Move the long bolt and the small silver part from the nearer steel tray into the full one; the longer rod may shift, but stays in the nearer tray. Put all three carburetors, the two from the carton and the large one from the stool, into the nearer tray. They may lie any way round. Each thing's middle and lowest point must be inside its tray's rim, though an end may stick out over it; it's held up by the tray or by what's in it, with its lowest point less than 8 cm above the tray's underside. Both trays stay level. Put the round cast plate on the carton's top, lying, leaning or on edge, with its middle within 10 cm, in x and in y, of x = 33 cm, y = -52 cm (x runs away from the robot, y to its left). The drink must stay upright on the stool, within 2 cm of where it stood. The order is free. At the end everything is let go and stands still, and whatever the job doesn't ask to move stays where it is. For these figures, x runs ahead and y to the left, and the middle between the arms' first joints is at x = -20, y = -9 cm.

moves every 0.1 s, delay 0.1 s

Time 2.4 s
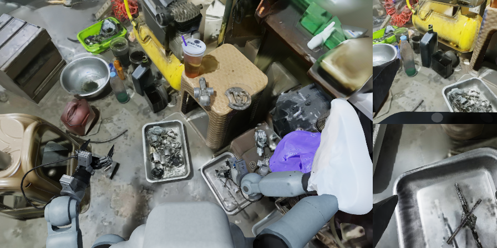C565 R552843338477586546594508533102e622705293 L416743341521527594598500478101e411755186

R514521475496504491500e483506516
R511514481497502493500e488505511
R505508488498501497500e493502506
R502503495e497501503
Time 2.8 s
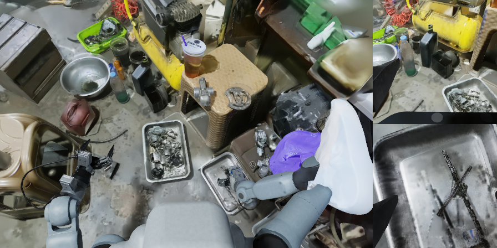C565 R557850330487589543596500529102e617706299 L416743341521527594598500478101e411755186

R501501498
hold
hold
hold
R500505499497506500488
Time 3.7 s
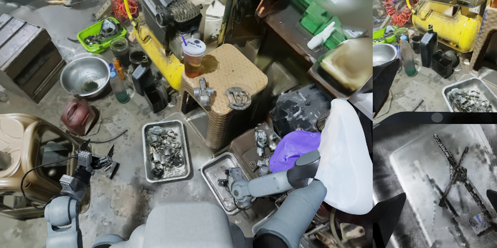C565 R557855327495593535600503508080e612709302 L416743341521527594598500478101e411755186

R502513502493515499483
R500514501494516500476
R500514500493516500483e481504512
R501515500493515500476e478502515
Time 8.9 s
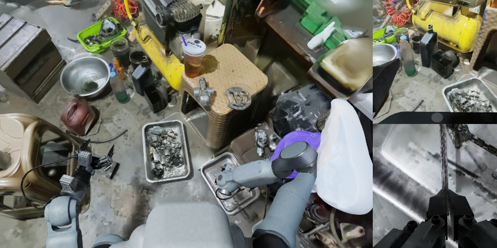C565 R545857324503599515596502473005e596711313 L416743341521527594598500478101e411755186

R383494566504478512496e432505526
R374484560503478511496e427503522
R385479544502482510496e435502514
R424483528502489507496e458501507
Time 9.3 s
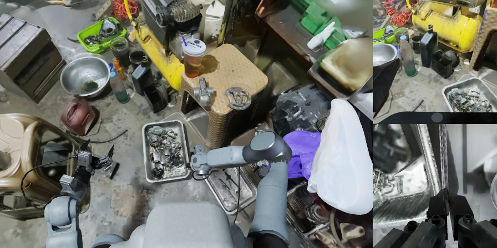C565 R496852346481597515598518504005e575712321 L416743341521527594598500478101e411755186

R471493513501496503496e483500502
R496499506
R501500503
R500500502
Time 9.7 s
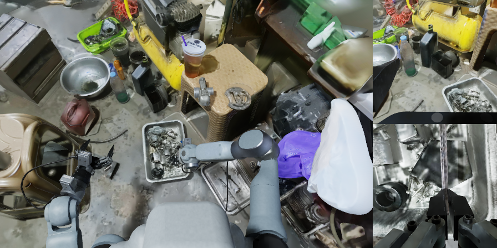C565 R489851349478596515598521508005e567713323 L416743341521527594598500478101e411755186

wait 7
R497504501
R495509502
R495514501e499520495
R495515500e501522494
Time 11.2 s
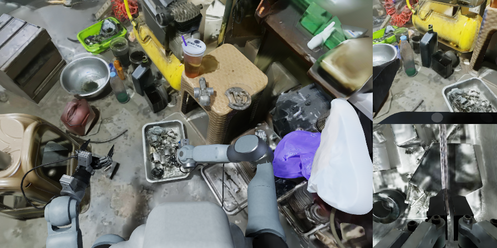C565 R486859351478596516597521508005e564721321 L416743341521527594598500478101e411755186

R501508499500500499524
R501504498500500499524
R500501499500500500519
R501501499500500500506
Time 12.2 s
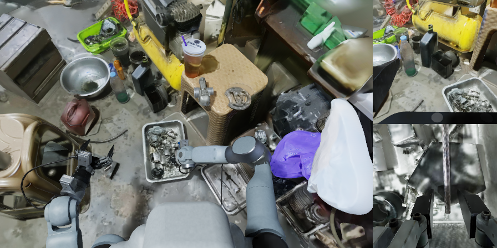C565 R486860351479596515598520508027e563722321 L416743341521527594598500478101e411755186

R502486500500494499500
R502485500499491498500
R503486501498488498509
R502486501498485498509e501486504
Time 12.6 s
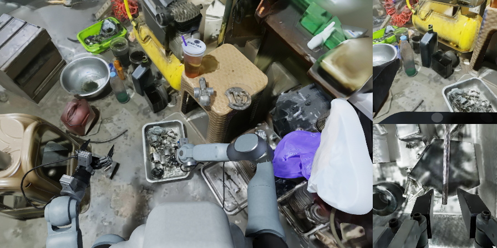C565 R487855350479597511596519519029e564717322 L416743341521527594598500478101e411755186

R503486502499483497511
R503485503499484498506
R503485504499484497508
R503486503499483497506
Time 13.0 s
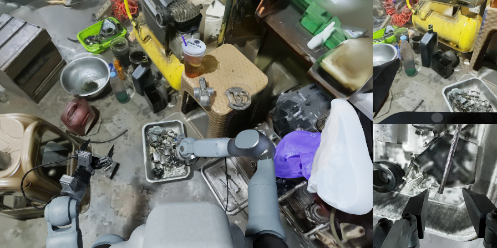C565 R489850349481598503589516542040e563711324 L416743341521527594598500478101e411755186

R502486503499483497508
R504486504499484497506e484478504
R503487504499486498507e484479503
R505488505500487497505
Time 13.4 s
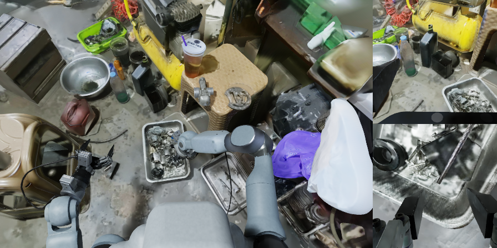C565 R490845349484599496577515562049e559705325 L416743341521527594598500478101e411755186

R503494504500493498500
R499497502
hold
hold
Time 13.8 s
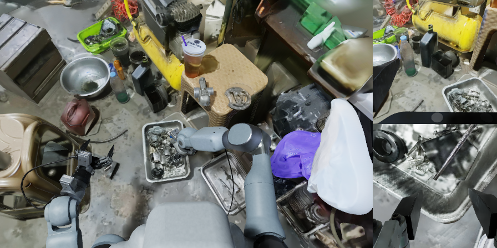C565 R491843350486599495574514566051e556702325 L416743341521527594598500478101e411755186

hold
R503501501501499499500e500499500
R511505501502496497500e500499500
R521510499504493495500e500498500
R531514497505489494500e501497500
R541516495506485492500e502497500
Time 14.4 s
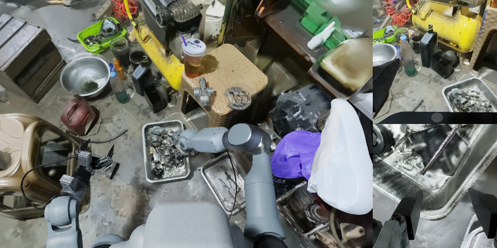C565 R499847350493600499567505574051e557701325 L416743341521527594598500478101e411755186

R549517495507483490500e503497500
R554518493507480489500e503497500
R556517491506478489500e503496500
R558515488505476490500e503495500
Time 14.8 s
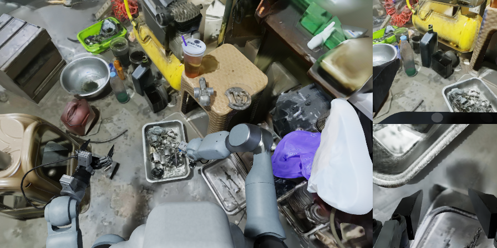C565 R520854348506599510542488590051e557700326 L416743341521527594598500478101e411755186

R559513485503475490500e504494500
R559511479501474490500e504495500
R555509475499474492500e504495500
R553506470497475493500e504495500
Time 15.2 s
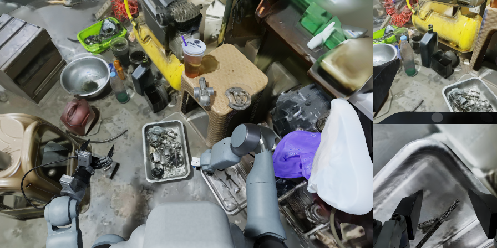C565 R542859341513598518502482598051e559698326 L416743341521527594598500478101e411755186

R551504466496476493500e504495500
R547502464494478494500e503496500
R543501462493480496500e503496500
R539499464493483497500e503496500
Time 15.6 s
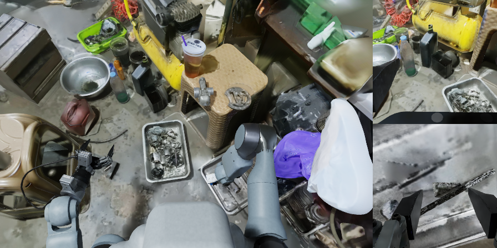C565 R560860328514598516467490594052e560696326 L416743341521527594598500478101e411755186

R534497466493486497500e503497500
R527496472494489497500e502497500
R520497478495492498500e502498500
R512498486497496499500e501499500
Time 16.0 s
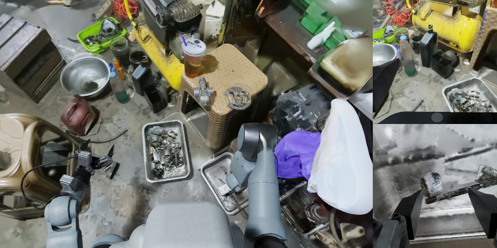C565 R570859316515598510451499587051e561695326 L416743341521527594598500478101e411755186

R506499494e501499500
hold
hold
hold
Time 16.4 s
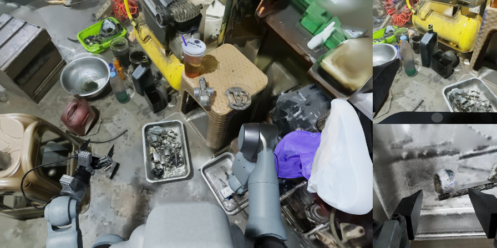C565 R572858314516598509450500587052e561696325 L416743341521527594598500478101e411755186

hold
R500505501
R501510502500499500500
R502513502e521513498
R502513502e528513497
R501514502
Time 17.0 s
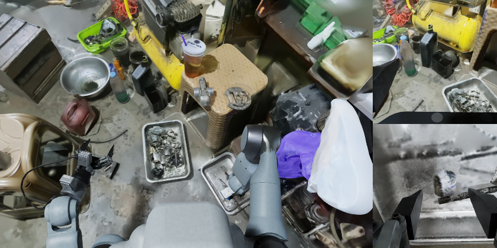C565 R573863315516598509449500586052e565699325 L416743341521527594598500478101e411755186

R499514502
R501514501e515514497
R502514501e519514496
R501513502
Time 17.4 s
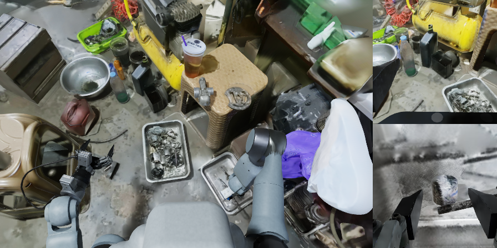C565 R573868315516598509449500586051e571704324 L416743341521527594598500478101e411755186

R500511502
R500507501500500500460
R500503500500500500460e505503499
R499501500500500500460e505501499
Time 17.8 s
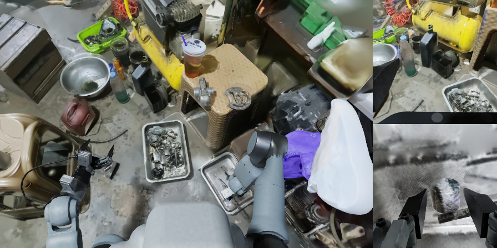C565 R573871316516598509449500586030e573707323 L416743341521527594598500478101e411755186

R500501501500500500471
R500501500500500500471
R500500500500500500471
R496499498
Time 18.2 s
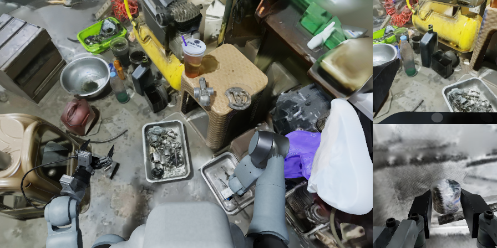C565 R573871316516598509449500586030e573707323 L416743341521527594598500478101e411755186

R492497495
R492498496
R493494498
R495489499e506491500
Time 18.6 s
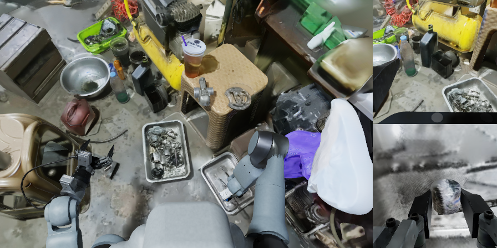C565 R572869314516598509449500586030e574706323 L416743341521527594598500478101e411755186

R495487500e508488500
R497487499
R497486500
R497486500
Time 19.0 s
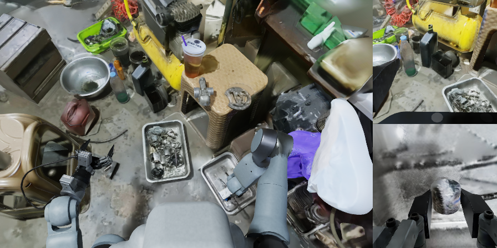C565 R570864314515598509449500586030e575702323 L416743341521527594598500478101e411755186

R497486500
R498487500
R499492500
R500497500
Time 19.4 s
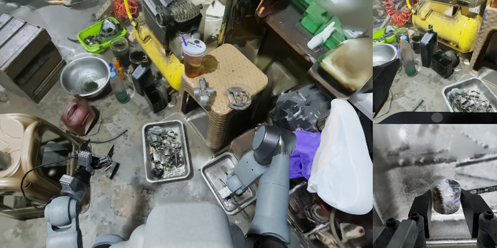C565 R569859315515598509449500586030e575698323 L416743341521527594598500478101e411755186

hold
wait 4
R483500507500500503490e498499501
R438498523500500510490e489498502
R383491543501500518490e477497504
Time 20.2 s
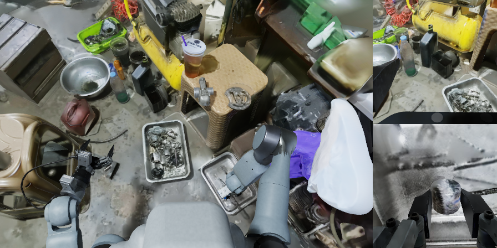C565 R560859317510599508450499587030e573697324 L416743341521527594598500478101e411755186

R343477552501499524490e470497504
R398481533501499515490e481498502
R402474526500498515490e482498502
R392467517497498517490e479499501
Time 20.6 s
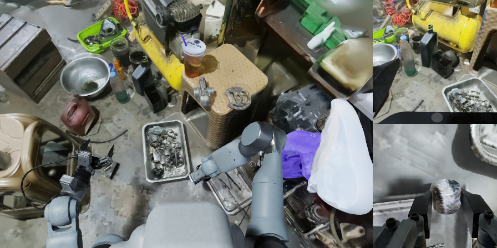C565 R515852332486599507451487586030e565696325 L416743341521527594598500478101e411755186

R400465518500498516490e480498501
R460484510501499506490e492499500
R493498503
hold
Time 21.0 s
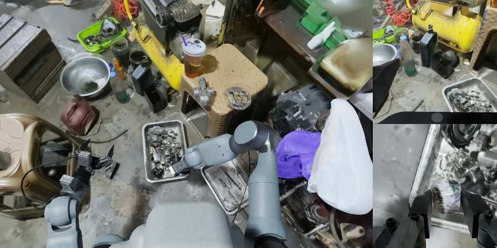C565 R490843337472596507452480585030e560696326 L416743341521527594598500478101e411755186

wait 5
R497505501
R494510502
R493512501e504520499
R493512502e507522498
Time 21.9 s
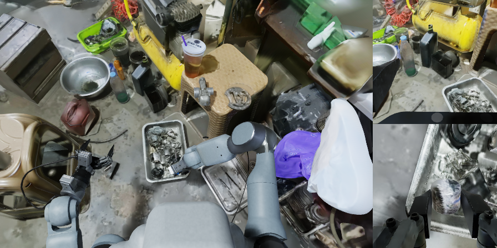C565 R488846338473596507450479584030e559699325 L416743341521527594598500478101e411755186

R493513502
R493512503
R493512503
R493512502e500517497
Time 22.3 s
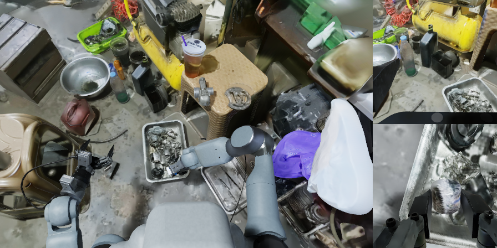C565 R485851339472596507451480585030e559707325 L416743341521527594598500478101e411755186

R494513502e502519497
R494513502
R495513504
R493512503
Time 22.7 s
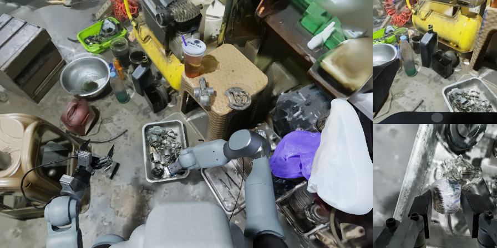C565 R482857340472596507451480585030e558713324 L416743341521527594598500478101e411755186

R494513502
R495512502
R498508501
R500508500e502510497
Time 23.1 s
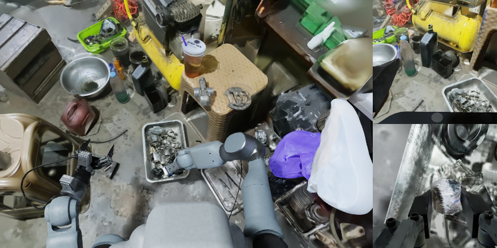C565 R480861340472596507451479585030e555717323 L416743341521527594598500478101e411755186

R500510500e502511497
R500508500
R501503501499501500519
R500500500500500501519
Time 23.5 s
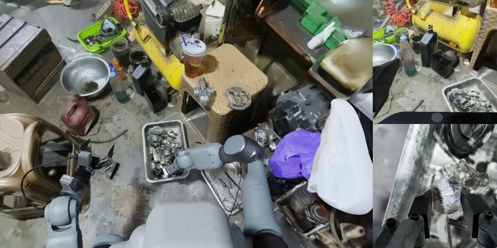C565 R480863341473596507451480585031e555720322 L416743341521527594598500478101e411755186

R500500500500500501516
R501501499500500500506
hold
hold
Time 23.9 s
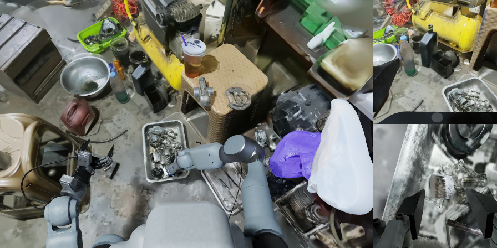C565 R480863341472596507452479585047e556719322 L416743341521527594598500478101e411755186

hold
R501495499
R502489499
R502487501499504500500
R501489501499508501500
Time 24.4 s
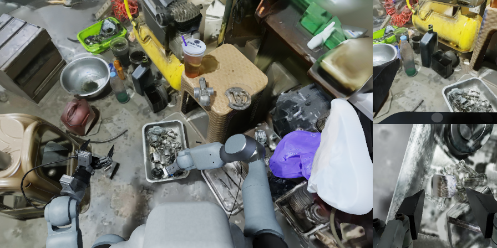C565 R481861340473596507453480586047e557718322 L416743341521527594598500478101e411755186

R499491500499512502505
R499492498498515502505
R498493497497516502512
R498495496497517502510
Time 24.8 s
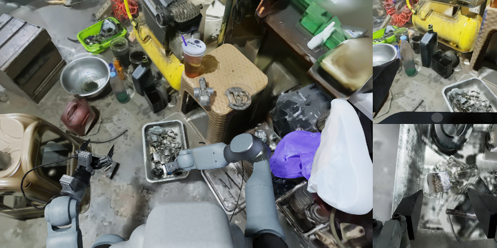C565 R481858341473596511473481594054e561718322 L416743341521527594598500478101e411755186

R499495497497518502514e503500500
R499496495497517502510e499497501
R500496499499516501512
R499496498498517501508
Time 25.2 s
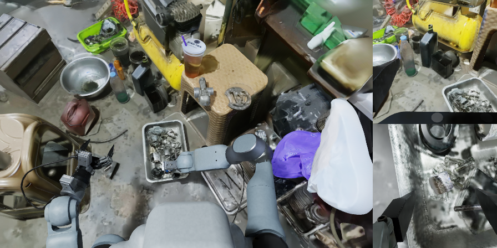C565 R481856340474595516499483599069e563719321 L416743341521527594598500478101e411755186

R499497496497515502509e499499500
R498497497498513502506e494494502
R500498501500506500500
hold
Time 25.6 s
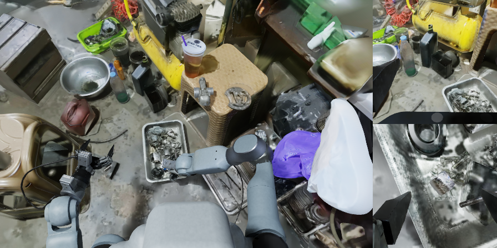C565 R480855339475595518517486598077e564720321 L416743341521527594598500478101e411755186

hold
hold
R500496503500502500500e501498501
R501488512501506501500e507495501
R502476524502513504500e516491501
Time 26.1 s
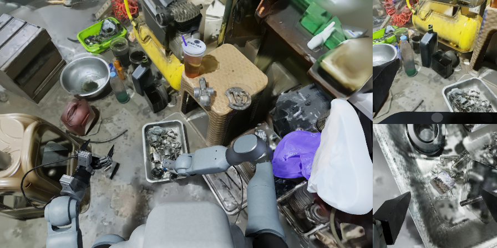C565 R480854340475595518521487597078e566718321 L416743341521527594598500478101e411755186

R507464535502520505500e524488501
R510453542502523505500e530485500
R514444545502526506500e534482498
R521437544501527506500e537480496
